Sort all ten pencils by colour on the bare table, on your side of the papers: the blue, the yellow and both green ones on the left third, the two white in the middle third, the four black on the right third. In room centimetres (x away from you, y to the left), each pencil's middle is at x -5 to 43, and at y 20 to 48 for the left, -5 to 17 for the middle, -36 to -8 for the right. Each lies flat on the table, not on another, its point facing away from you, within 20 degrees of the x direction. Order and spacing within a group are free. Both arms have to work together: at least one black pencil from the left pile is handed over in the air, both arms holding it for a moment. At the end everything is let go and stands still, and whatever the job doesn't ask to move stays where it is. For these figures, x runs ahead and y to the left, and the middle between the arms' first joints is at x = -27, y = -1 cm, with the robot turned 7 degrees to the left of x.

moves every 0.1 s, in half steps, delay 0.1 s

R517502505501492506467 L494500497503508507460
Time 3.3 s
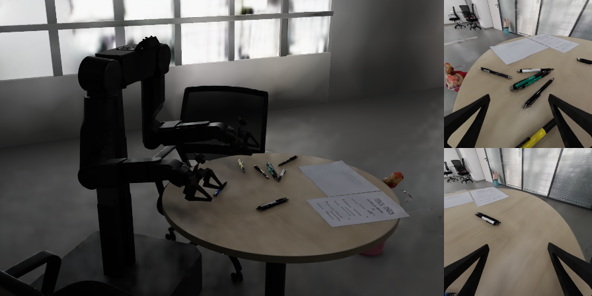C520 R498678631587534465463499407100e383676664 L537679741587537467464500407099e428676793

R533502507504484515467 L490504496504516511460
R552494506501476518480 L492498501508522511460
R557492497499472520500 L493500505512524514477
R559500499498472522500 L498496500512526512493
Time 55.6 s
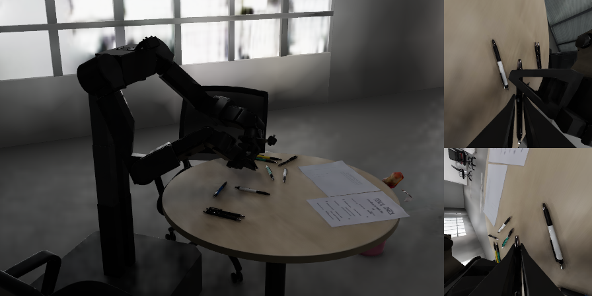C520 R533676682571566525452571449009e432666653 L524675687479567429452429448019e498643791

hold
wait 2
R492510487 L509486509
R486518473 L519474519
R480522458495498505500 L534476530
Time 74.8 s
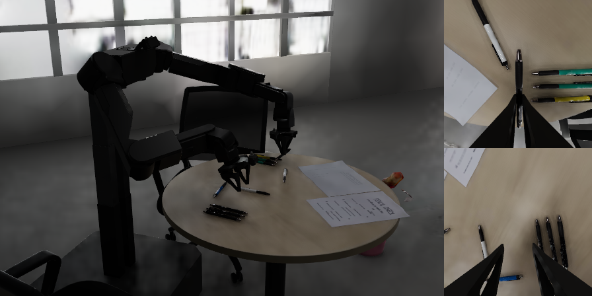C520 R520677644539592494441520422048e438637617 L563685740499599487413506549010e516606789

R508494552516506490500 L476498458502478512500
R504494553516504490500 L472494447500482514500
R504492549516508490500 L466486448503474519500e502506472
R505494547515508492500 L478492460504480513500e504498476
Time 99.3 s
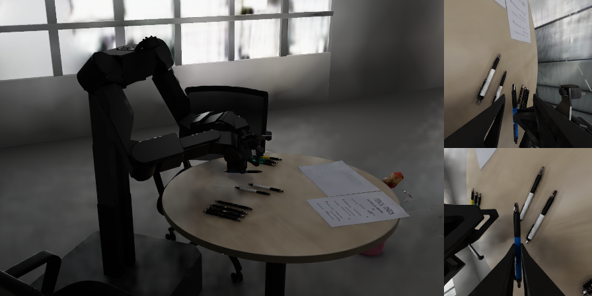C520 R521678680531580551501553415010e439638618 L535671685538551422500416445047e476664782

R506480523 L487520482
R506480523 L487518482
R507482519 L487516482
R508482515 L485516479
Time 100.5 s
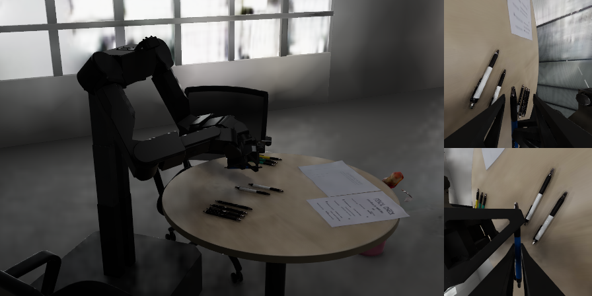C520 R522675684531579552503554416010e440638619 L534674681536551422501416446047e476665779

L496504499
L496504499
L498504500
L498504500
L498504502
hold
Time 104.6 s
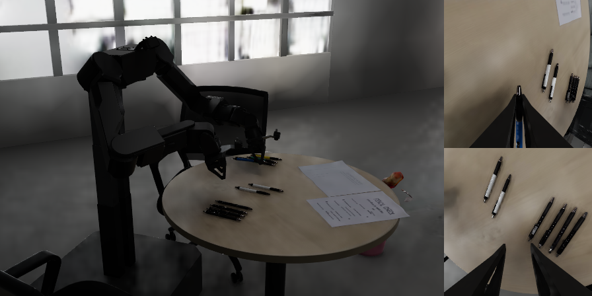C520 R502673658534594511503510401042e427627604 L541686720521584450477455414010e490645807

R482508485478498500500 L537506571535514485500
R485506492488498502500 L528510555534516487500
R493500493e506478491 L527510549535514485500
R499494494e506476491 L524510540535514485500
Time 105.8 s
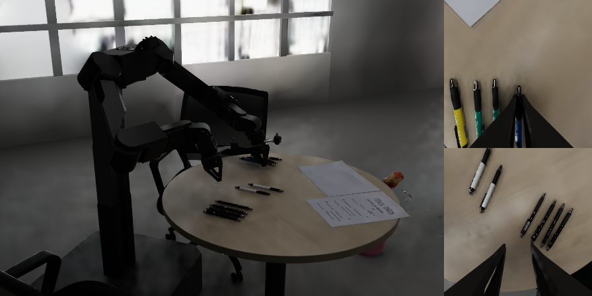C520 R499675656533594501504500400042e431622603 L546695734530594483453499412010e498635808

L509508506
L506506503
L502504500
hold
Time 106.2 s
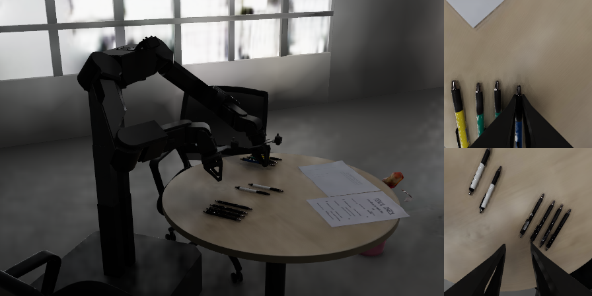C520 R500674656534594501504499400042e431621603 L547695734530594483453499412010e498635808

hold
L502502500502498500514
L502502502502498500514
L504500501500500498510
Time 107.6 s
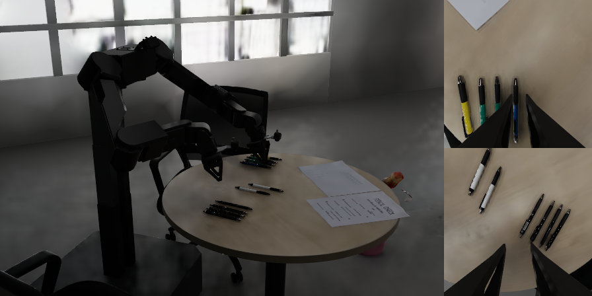C520 R500674656534594501504499400042e431621603 L545687734529595485454499411022e499633809

L480426521499500496520
L481444519499500496511
L488456512499502496500
L494468511
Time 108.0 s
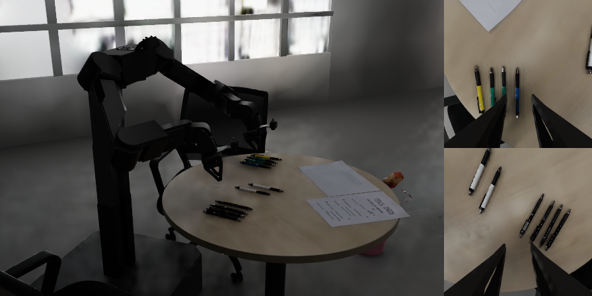C520 R500674656534594501504499400042e431621603 L540678736528595485454499411041e499629813

L498470512
L502476512e508470515
L502480511e508470513
L504484511
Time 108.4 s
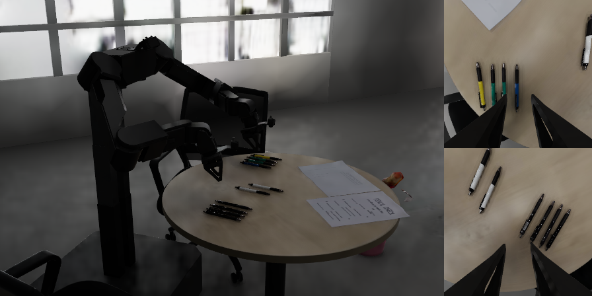C520 R500674656534594501504499400042e431621603 L539676737529595485454500411041e500627815

L503490509
L505490507
L505490507
L505490509
L505490507
L503490507
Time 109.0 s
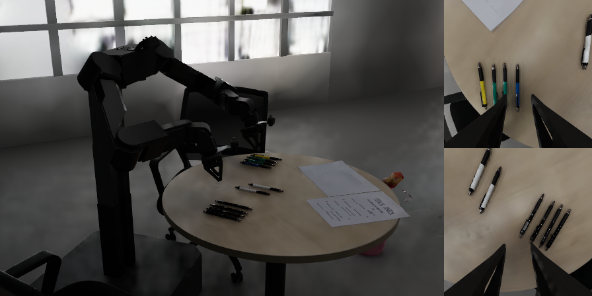C520 R500674656534594501504499400042e431621603 L540675738530594485454500411041e500625815

L502494502
hold
hold
hold
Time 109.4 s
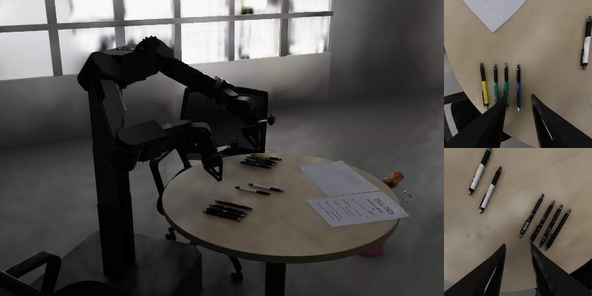C520 R500674656534594501504499400042e431621603 L540675738530594485454500411041e500625816

hold
hold
hold
hold
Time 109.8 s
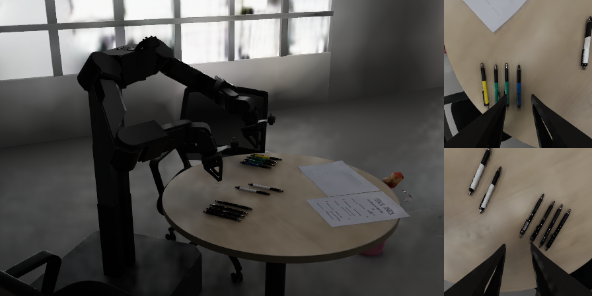C520 R500674656534594501504499400042e431621603 L540675738530594485454500411041e500625816

hold
hold
hold
hold
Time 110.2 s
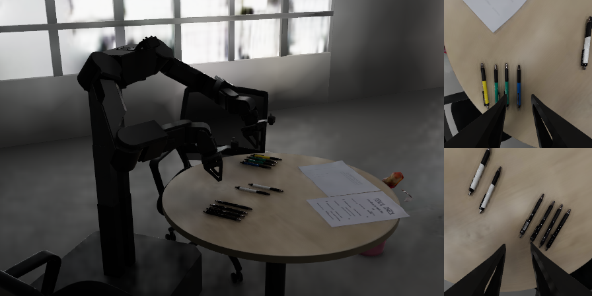C520 R500674656534594501504499400042e431621603 L540675738530594485454500411041e500625816

hold
hold
hold
hold
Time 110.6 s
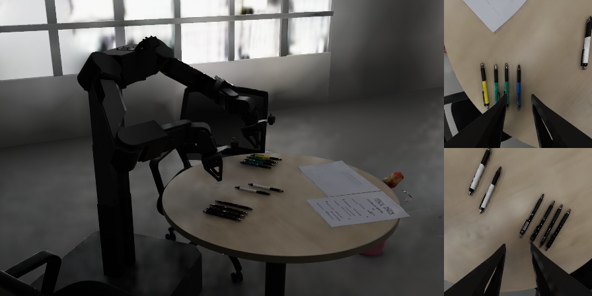C520 R500674656534594501504499400042e431621603 L540675738530594485454500411041e500625816

done
